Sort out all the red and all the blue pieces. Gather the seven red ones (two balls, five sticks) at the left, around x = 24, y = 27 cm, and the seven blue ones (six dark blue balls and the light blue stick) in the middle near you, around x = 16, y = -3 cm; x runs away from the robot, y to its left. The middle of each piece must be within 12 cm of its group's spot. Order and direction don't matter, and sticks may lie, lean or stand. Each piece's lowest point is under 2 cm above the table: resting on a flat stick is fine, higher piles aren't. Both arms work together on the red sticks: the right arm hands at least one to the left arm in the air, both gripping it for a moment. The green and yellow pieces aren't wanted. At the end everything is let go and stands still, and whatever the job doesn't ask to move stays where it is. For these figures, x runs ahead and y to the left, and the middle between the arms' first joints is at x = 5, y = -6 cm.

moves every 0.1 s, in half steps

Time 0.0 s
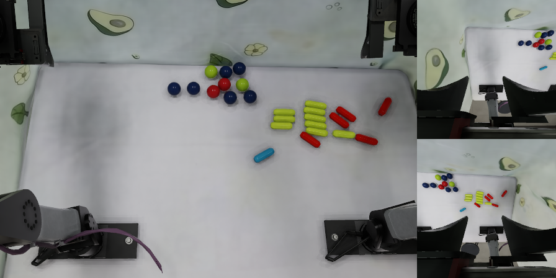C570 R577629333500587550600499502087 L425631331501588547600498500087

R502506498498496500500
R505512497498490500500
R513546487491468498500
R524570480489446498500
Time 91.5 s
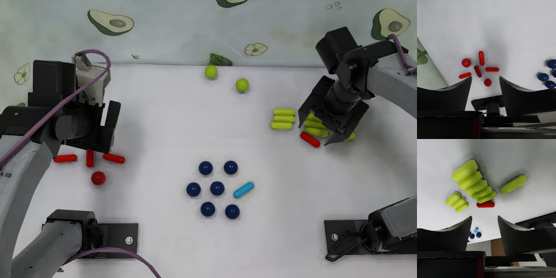C570 R562694319499600500578501438066 L442682315511590542597500475070

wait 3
R503518497496500499500
R507536494493500497500
R507560494493500497500
R507570494
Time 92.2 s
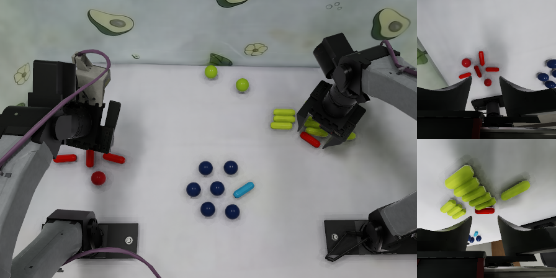C570 R563701319500600498578499437066 L442682315511590542597500475070

R505556495
R505538493
R502516498
R502516498
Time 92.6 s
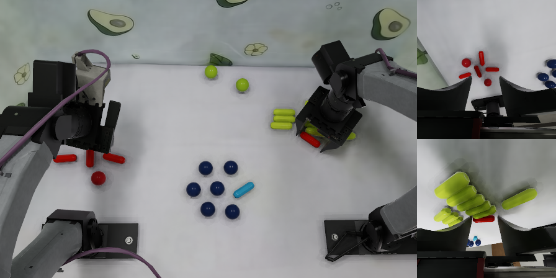C570 R563705319499600497578499437065 L442682315511590542597500475070

R500508500503500497460
R499500504506500499460
R500500500500500500460
R500500500500500500460
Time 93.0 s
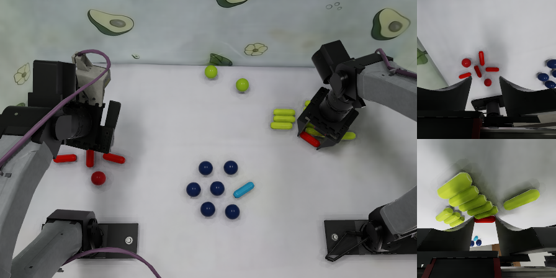C570 R563705319498600498577500437052 L442682315511590542597500475070

R500500500500500500460
hold
R500488500 L504498501
R500476500 L508498500497500497500
R497438503504496499490 L533492501491502488500
R492404512510494500490 L555486500487502478500
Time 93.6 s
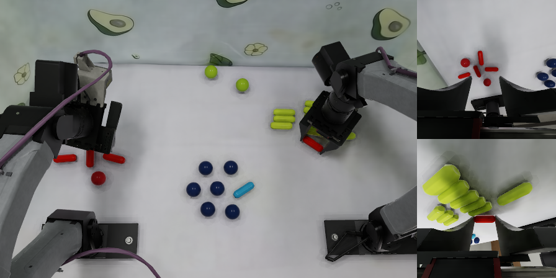C570 R564702316500600491577494437052 L443682314512591540596498473070

R471396527530472495490 L595474503478504464464
R456406531543454490490 L625460509473504453464
R440426516554430484490 L645456508469506443479
R436440508559416481490 L656456502464506439500
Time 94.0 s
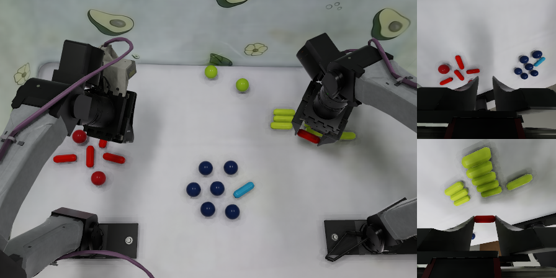C570 R556691318504599511590501457052 L460679315531591526592477470035

R436444508568408483490 L660458499461506435500
R445452500568406483490 L663456496456508434500
R449458493567406489490 L663456496456512434500
R449458493568406493490 L665454496458514434500
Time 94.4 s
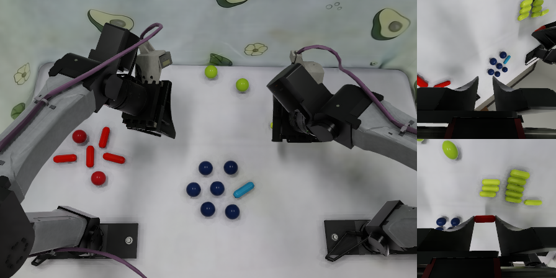C570 R543685318491588547600507506052 L484677315558582506579446471035

R448458489568406501490 L658456493459516435500
R446460486567404505490 L650456491457518438500
R445466482562402511490 L623458489460516450500
R439472475557398516490 L600462488464514459500
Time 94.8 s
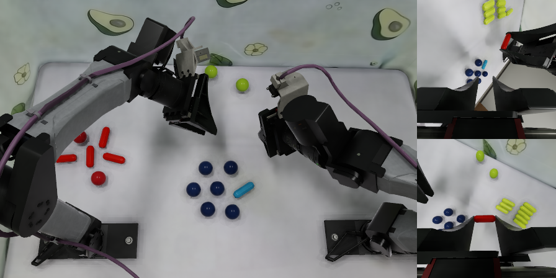C570 R532680318456562564585507552052 L504675315577563489560424475035

R433478466550394523490 L573470488475508471500
R429480459547390528490 L559478489481506480500
R437486457537402527490 L544488488483504487500
R442488452526412523490 L539500489484502493500
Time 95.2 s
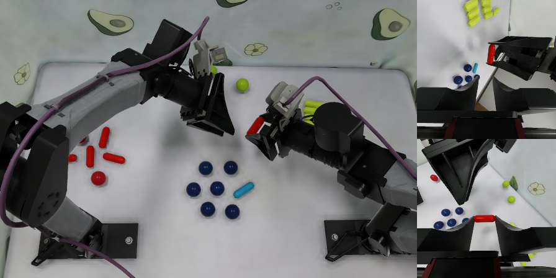C570 R523676317421536550554502584052 L513673314582555484551417477035

R456498452513436513490 L527500494487500495500
R472498459508456506490 L517500494489500496500
R483492469505472505490 L509500494489500498500
R490488482505482505490 L506502492489502498500
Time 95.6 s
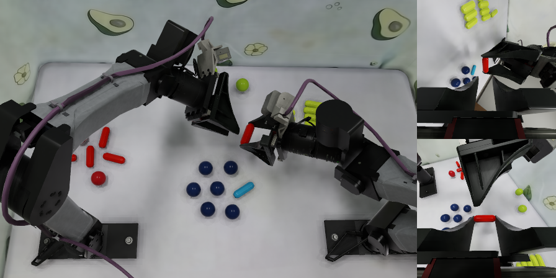C570 R519677313412532535537502593052 L515673314583554484551416479035

R493490487505488503490 L506502492489502498500
R493492489504490501490 L506502492489502498500
R494492493504492501490 L506502492491502498500
R497494495 L505500495493502497500
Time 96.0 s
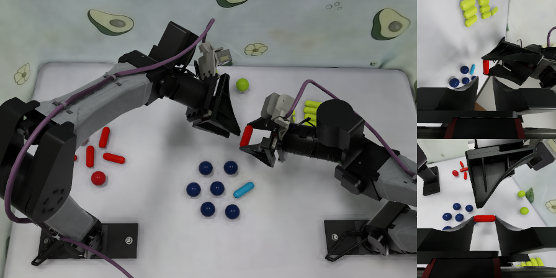C570 R518677312410531531533501594052 L515673314583553482550416482035

R498494498 L503498497
R498494500
R498494500
R498494502
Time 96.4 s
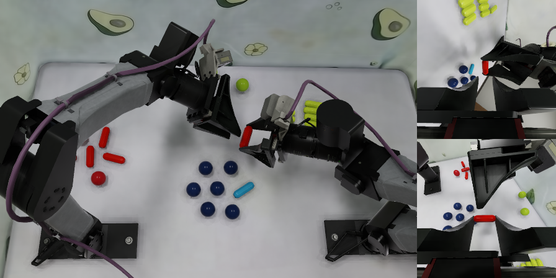C570 R518676312410531531532500595052 L515673313583552481550415483035

R498494502
R498494502
R498494502
R498494502
R498494502
R498494502
R500494502
R500496502
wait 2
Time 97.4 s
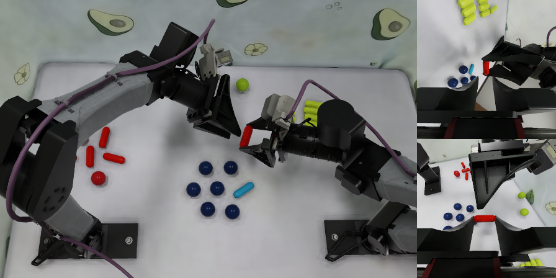C570 R518676312410531531532500595052 L515673313583552481550415483035

hold
L504500499502498502500
L508502498503496503500
L523518491499496506500
L535532484495494507500
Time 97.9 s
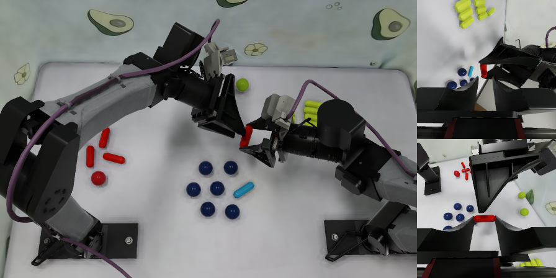C570 R518676312410531531532500595052 L519673313584551482548415479035

L529536483494494508500
L514540482488492511500
R497494503 L501534485488494511500
R497494503 L499528486490496508500
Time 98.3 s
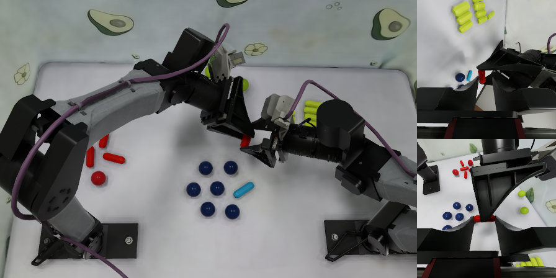C570 R519677312411532532533500594052 L523675313584552484549415481035

R496494501 L498522480491500506500
L495516479491502504500
L493514485493500504500
L491514486493500504500
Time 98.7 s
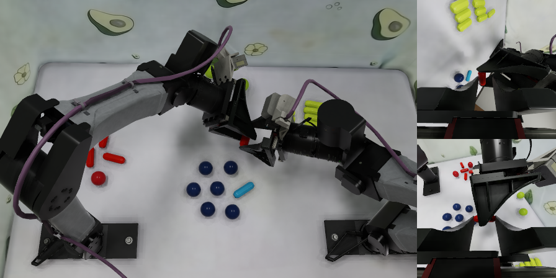C570 R518676312410531532533500594052 L523675312584552483549415482035

L491514486493500504465
L493514485493500504465
L496504482492502500483
L498502482492502500484
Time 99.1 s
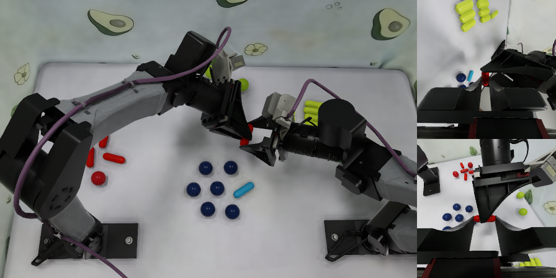C570 R519676312410530532533500594052 L523677313583554484551416482017

L498502482492502500484
L498502484494502499490
R500500502502502500521 L499500486
R501496504502502500521 L499500488
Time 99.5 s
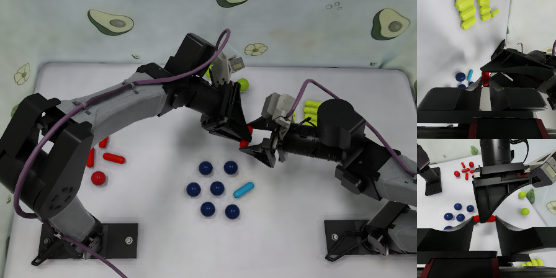C570 R518676312410531530532501595062 L523677311583553482551415485017

R503496503504502501518 L500498490
R502496502 L495498507
R520490498 L489472515509498496490
R537482492 L482446520515498493490
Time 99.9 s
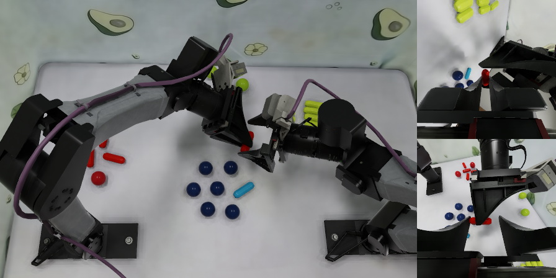C570 R519675311409530529531501595072 L522677309582552479551415486017

R550476487502506500500 L464438522517498494490
R561480490502510498500 L449436530520496496490
R563490496497522486500 L420468518521492510490
R556494495491528479500 L399496508524490523490
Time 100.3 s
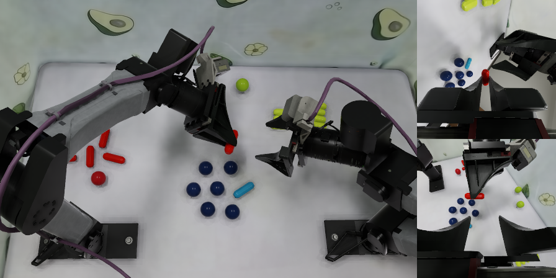C570 R528672308413536533536502593072 L512671307581556480555417490017

R564478512488544472500 L366516504531484538490
R578462528487558468500 L338536502532480550490
R592462537482568465500 L323546505534478558490
R601470541476576464500 L316550504535480564490
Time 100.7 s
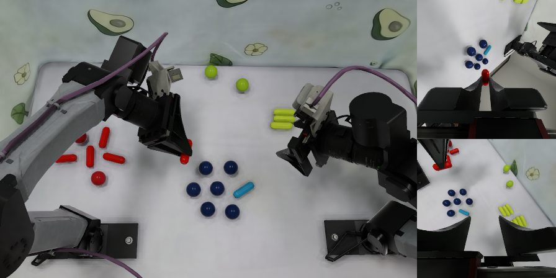C570 R540668309432557546557502582072 L488674303567573491573432495017

R605476540470580466500 L310554502532484569490
R605478538468582468500 L305554501528484571490
R606484534463580471500 L301556498523486575490
R603486528462578476500 L295556491518488578490
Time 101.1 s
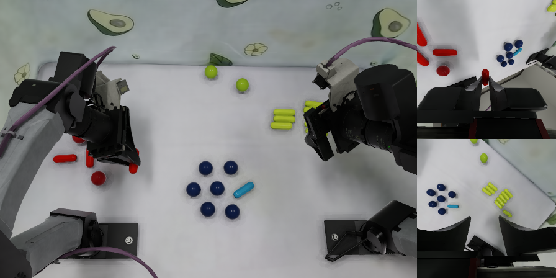C570 R557664312465579551584502555072 L460680300543590505590457502017

R591488522465570483500 L295554489514488579490
R578492517468562487500 L294552485509490578490
R556494510478546493500 L326562482501494567490
R539498508487534495500 L357572483494500557490
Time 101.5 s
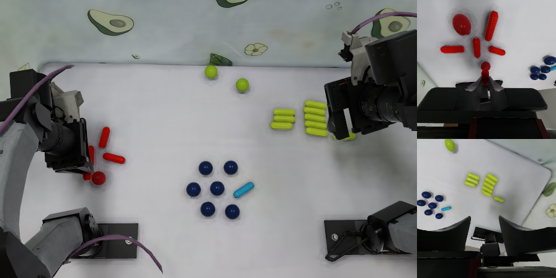C570 R568663315485589543596502529072 L435690299513598512598485511017

R523502501493522497500 L404578485493504541490
R516502498495514497500 L437578485490506527490
R512502497496510499500 L460556486492506518490
R511504495498510498500 L469536489493502516490
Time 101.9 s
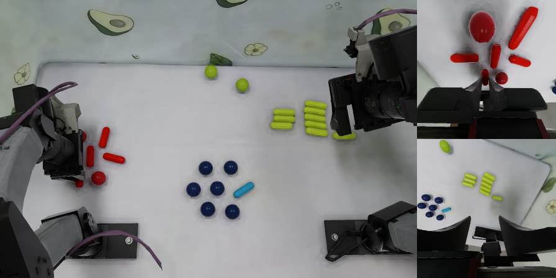C570 R570663316487590543597502525072 L428702297505599510599494510017

R509504496498508498500 L472516494495502513490
R509506494497508497500 L472508496497500513490
R509504494497506497500 L473504498497500513490
R505504497 L473502498497500513490
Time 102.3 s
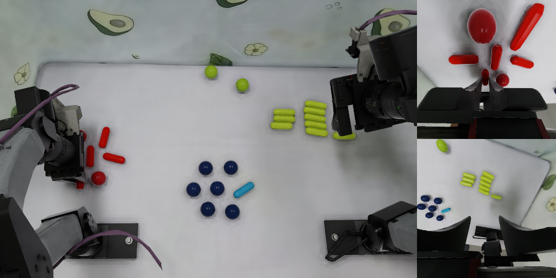C570 R570663315489590542598501522072 L428703297505599510599494509017

R504504499 L473502498497500513490
L473502498497500513490
L477500499498500511490
L485500499500500508490
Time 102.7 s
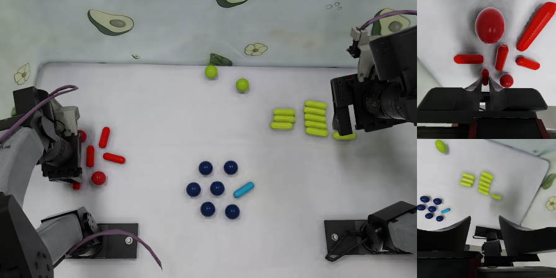C570 R571663316490590542598501521072 L426703297501600509600498510016

L492500500
hold
hold
hold
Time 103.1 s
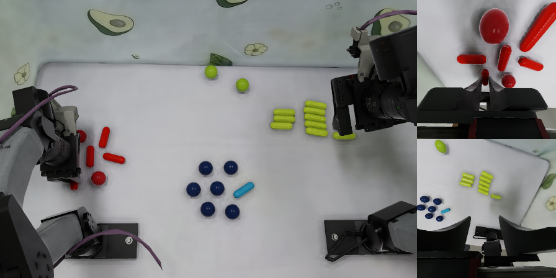C570 R571663316490590542598501521072 L425703297499600508600500509017

hold
hold
L502498502500500498520
L502498502500500498520
L500498502500500500517
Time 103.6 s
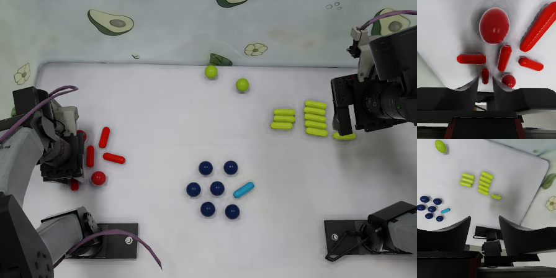C570 R571663316490590542598501521072 L425703296499600508600500509035

hold
L500478502
L500456502
L499416515508502500500
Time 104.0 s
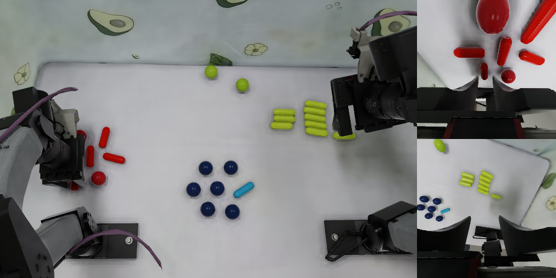C570 R571663315490590542598501521072 L426700294501600504600499509035

L495384534517504502500
L498360562532510505500
L502352580540516503500
L509348592548520502534
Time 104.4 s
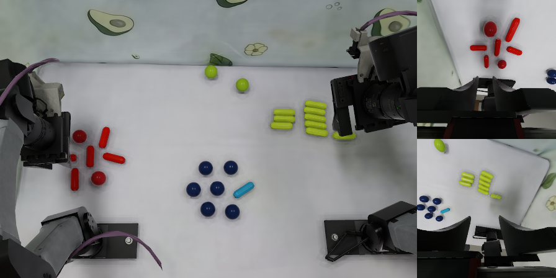C570 R571663315490590542598501521072 L424679302498598517600501506043

L514344597551526499534
L517368582545524498519
L518392570538524496500
L517436541521518495500
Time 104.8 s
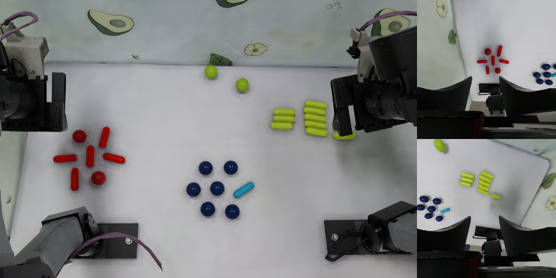C570 R571663315490590542598501521072 L425659315499592540600502497069

L516462525511514495500
L513482513505510495500
L513486511503508497500
L510486510503506497500
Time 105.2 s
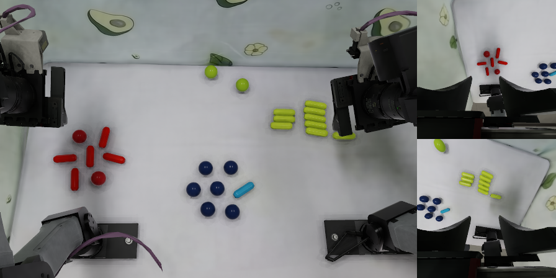C570 R571663315490590542598501521072 L425657316501591542600501494069

L510486510503504497500
L508486510503504497500
L508486510503504497500
L508490506
